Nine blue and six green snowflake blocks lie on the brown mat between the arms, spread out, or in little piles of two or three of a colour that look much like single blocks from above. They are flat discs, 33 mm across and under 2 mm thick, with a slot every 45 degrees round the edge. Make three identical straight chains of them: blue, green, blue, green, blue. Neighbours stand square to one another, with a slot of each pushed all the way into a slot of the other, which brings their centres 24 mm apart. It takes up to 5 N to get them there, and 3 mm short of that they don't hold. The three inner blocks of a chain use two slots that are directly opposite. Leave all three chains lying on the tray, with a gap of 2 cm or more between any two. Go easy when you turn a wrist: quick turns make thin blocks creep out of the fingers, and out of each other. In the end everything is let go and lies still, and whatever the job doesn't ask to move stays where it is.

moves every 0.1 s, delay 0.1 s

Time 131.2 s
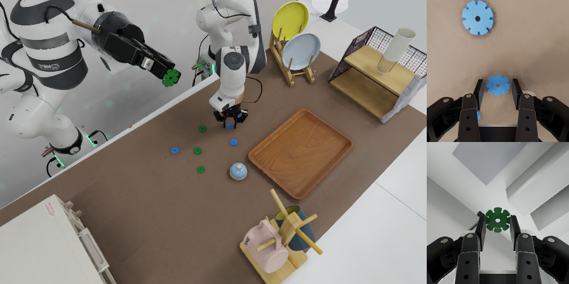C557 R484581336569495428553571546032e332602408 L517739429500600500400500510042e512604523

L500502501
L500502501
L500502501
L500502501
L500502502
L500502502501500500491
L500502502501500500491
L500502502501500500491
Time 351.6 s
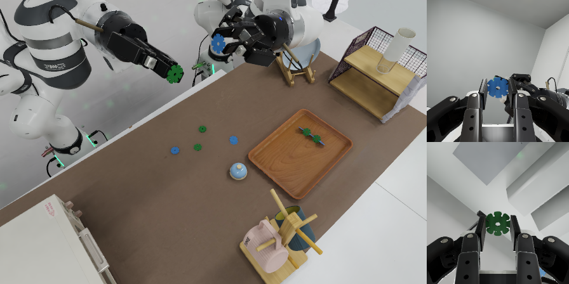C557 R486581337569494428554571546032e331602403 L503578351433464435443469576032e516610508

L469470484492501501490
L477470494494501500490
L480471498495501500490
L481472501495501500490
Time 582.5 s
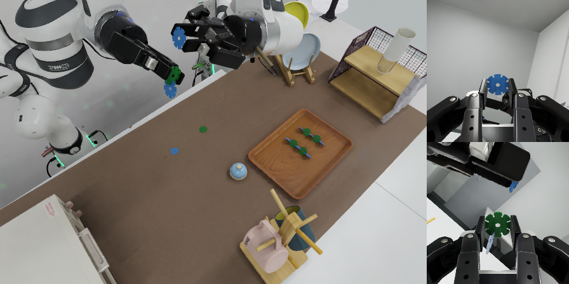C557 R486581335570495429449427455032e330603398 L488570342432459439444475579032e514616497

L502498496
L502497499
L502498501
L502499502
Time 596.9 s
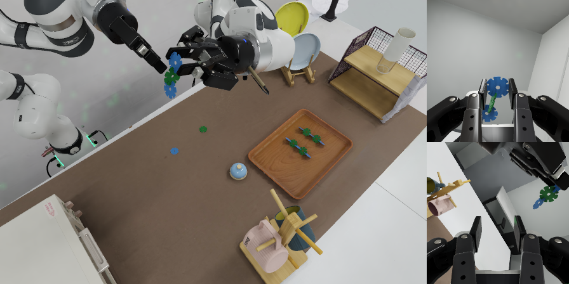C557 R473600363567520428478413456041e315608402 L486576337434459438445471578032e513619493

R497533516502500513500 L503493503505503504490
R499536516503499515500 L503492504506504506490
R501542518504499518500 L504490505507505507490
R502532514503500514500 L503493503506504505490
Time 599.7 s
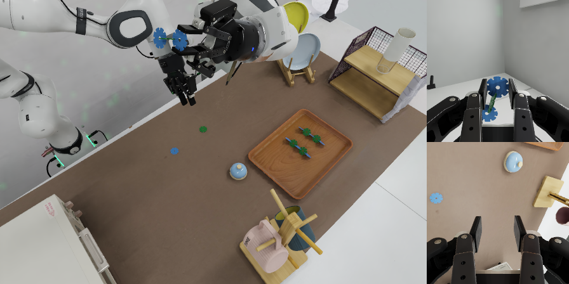C557 R481677405532585458570449449041e347600404 L488568341435455439533411531032e515618495

R520541528509491514500 L500503498521514514490
R521543528510490514500 L501502499521514515490
R522544527510490513500 L501501499521514515490
R521545525510490513500 L500502498521514516490
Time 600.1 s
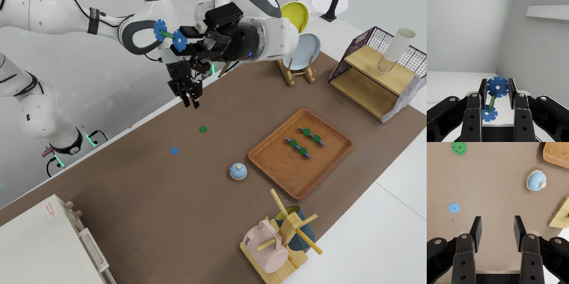C557 R483689412523592468580463453041e355600406 L488569341434455439550414509032e515618495

R520546523510490513500 L500502498521514516490
R519545522510490512500 L500502498521514515490
R518546520511490512500 L500502498521514516490
R517547518511489511500 L501502498522514516490
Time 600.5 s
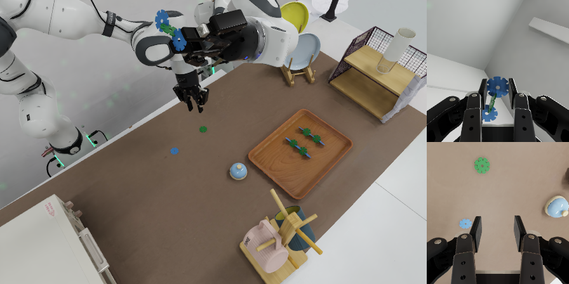C557 R485702418515597480588478459041e364601408 L488568341435455439565425486032e515618495

R517545516511490511500 L501502498521514515490
R516547512511490510500 L501502498521514515490
R516548510512490510500 L502502498521514516490
R516547507511490509500 L502502498521514515490
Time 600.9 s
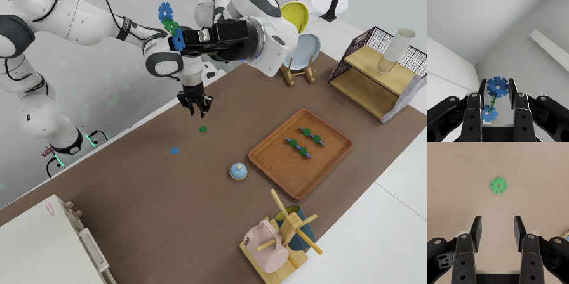C557 R485715423506600492594492467041e373603411 L488568341435455439573442464032e516618495

R516544504508493506500 L501502497521514515490
R515539503505496503500 L501502497520513515490
R513534504503498502500 L502502497518512513490
R511527505 L502502497515510511490
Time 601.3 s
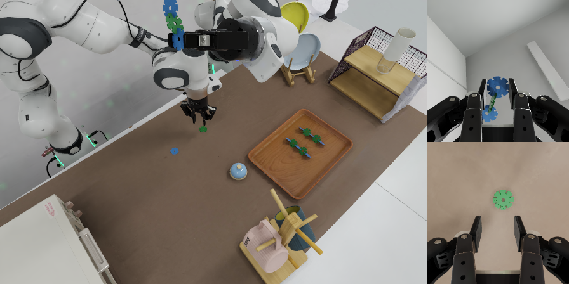C557 R487727423500600499596499473041e382606413 L488568341435455439576464445032e516618495

R510522504 L502502497515510510490
R510519503 L502503497515510510490
R510517502 L502503497515510510490
R509516502 L503503497514509509490
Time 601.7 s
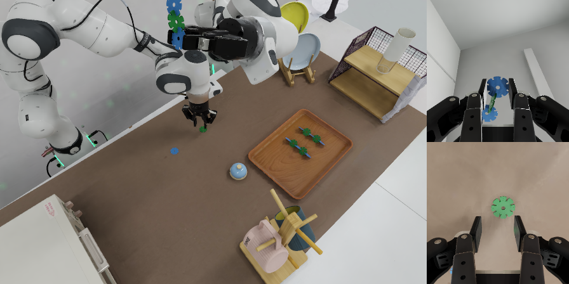C557 R487733424500600498596500474041e385608414 L488568341435455439574481435032e516618495

R508516503 L503503496513508508490
R508516503 L503503496518511513490
R508516503 L503503496523515518490
R507513503 L502503497523515518490
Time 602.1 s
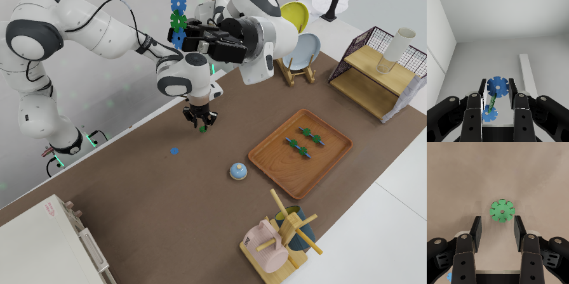C557 R488735424500600498596500474041e387609414 L488568341435455439569500427032e516618495

R507511502 L503504497521514515490
R507508502 L503504497514510509490
R507507502 L503504497509506504490
R507507503 L503504497505504501490
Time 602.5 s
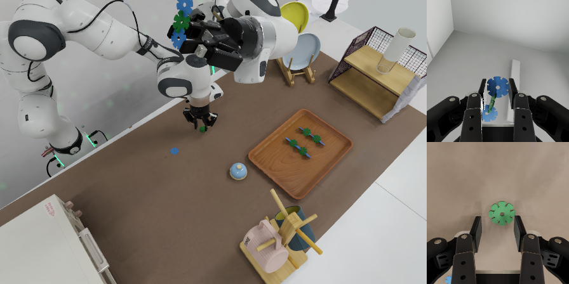C557 R488737423499600498596500474041e388609415 L488568341435455439558522422032e517618495

R507507503 L503504496504503500490
R507506502 L503504496503502499490
R506504501 L503504496503502499490
R506502501 L503503496
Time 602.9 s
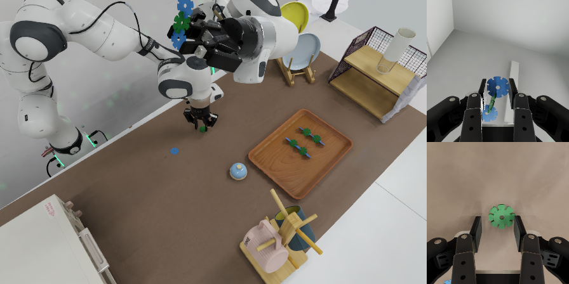C557 R488738424499600500596501474041e389610415 L488568341434456439557525421032e517618495

R504500501 L503501496
L501499497
L500497498
R498498500 L499497498
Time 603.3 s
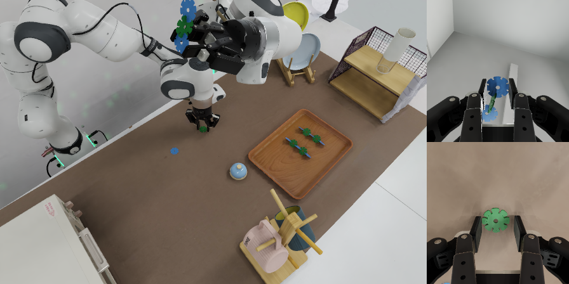C557 R490739424499600501597501474041e390611415 L489569340434457439556526421032e518618495

R497499500 L499498499
R497499500
R497499500
R497499500
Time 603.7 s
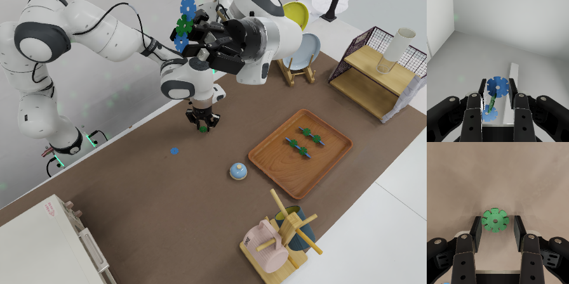C557 R490739424499600501597501474041e390611415 L489569340434457439556526421032e518619494

R497499500
R497499500
R497499500
R497500500
R497501501
R497502501
R497503501
R497504500
R498504500
R498505500
R498505500
R498505500
R498505500
R498505500
R499505500
R500504500
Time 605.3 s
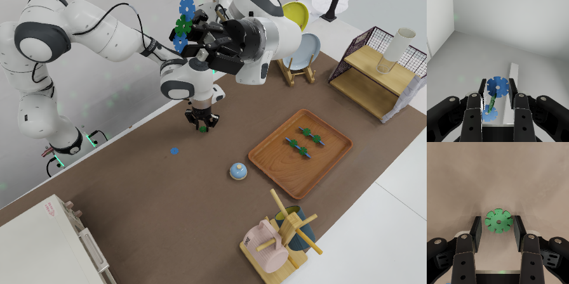C557 R489739424498600501597502474041e390611415 L489569340434457439556526421032e518619494

R502502500
R502502500
R501502500
R501502500
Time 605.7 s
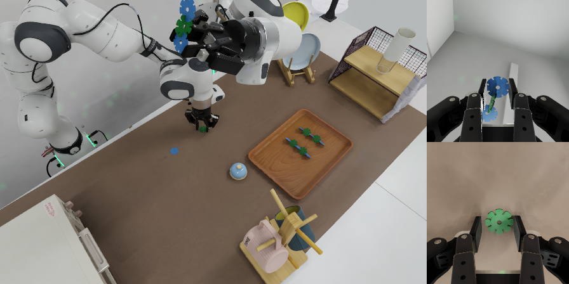C557 R489740424499600501597501474041e390611415 L489569340434457439556526421032e518619494

R501502500
R500502500
R500502500
R500502500
R500502500
R500502500
R500502500
R500502500500501500495
R500502500500501500495
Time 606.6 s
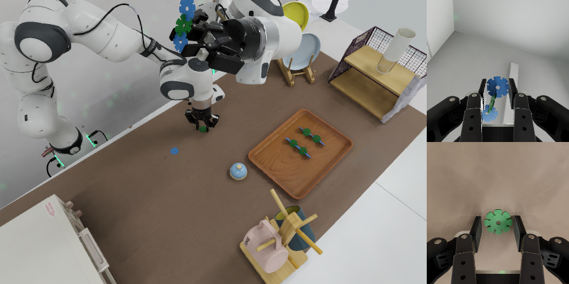C557 R489740424499600501597501474041e390611415 L489569340434457439556526421032e517619494

R499502500500501500491
R498501500500501500495
hold
R498501499
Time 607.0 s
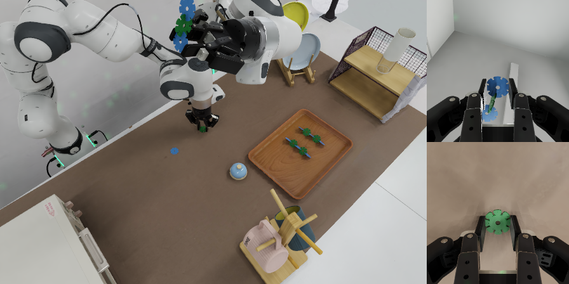C557 R489739425499600501596501474032e390611415 L489569340434457439556526421032e517619494

R498501499
R498501499
R498501499
R498501499
R498501499
R498501499
R498501499
R498501499
R498501499
R498501499
R498501499
R498501499
R498501499
R498495499500500500468
R498489499500500500468
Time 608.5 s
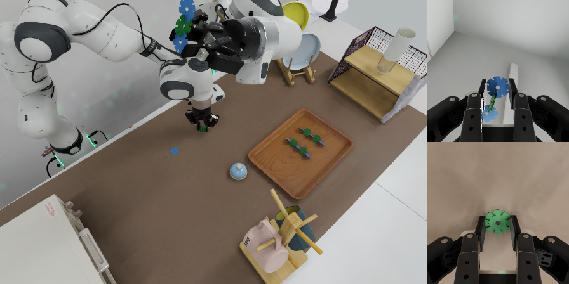C557 R489739425499600501596501474032e390611415 L489569340434457439556526421032e517619494

R498468499498499499468
R499447499497497498490
R498427496492492496490
R496413491487487494490
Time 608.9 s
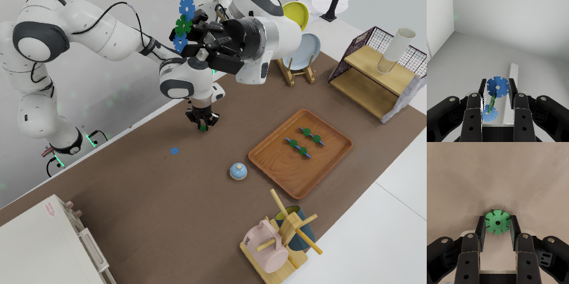C557 R490736425501600501597500475032e388610415 L489569340434457439556526421032e517619494

R494428491488489495490
R491430485486489495490
R490433478484487495490
R488432468481485494490
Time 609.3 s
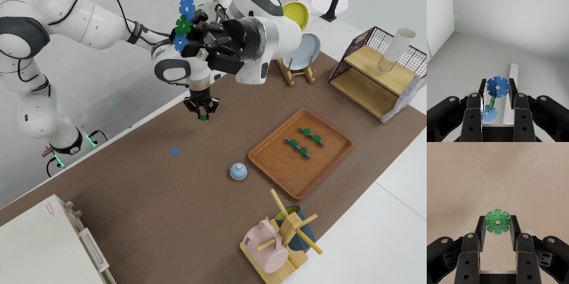C557 R491718424507599492599492488032e379605412 L489569340434457439556526421032e517619494

R487428462480484494490
R483427456480483494490
R480428451479482494490
R478431445479482494490
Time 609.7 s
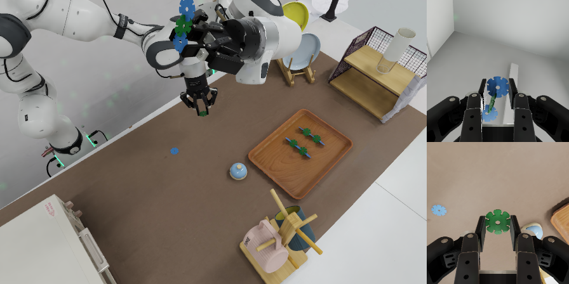C557 R491702416515596477599486505032e369602410 L489569340434457439556526421032e517619494

R479448455484487496490
R479450452484487497490
R479450448482487497490
R480445441479485496490
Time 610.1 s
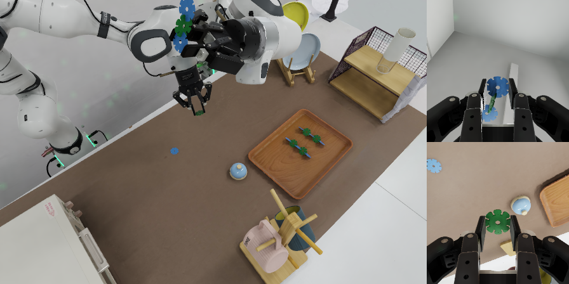C557 R489689405523591466596484522032e359600407 L489569340434457439556526421032e517619494

R478441437478484496490
R477439437477484496490
R477438438477484496490
R478439440477484496490
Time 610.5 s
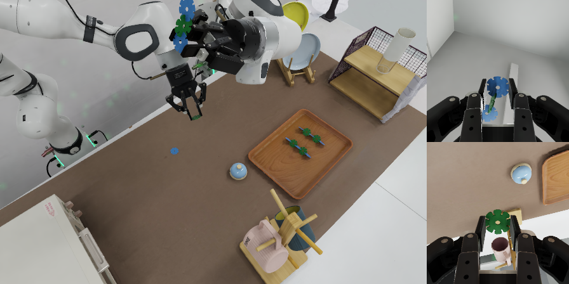C557 R486676390532583454591488540032e349600404 L489569340434457439556526421032e517619494

R479440442477484496490
R480441444477485497490
R481442445476486497490
R482442447476486497490
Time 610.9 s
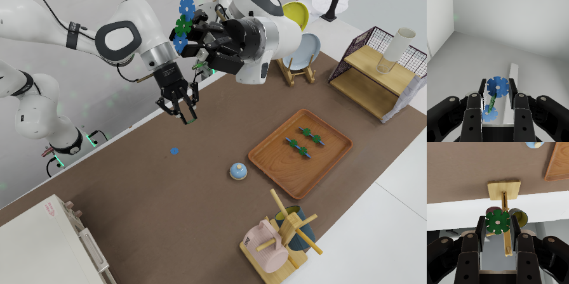C557 R484663376541572444583496556032e339601403 L489569340434457439556526421032e517619494

R482442448475486498490
R482442449475487498490
R482442450475488498490
R482442452474488498490
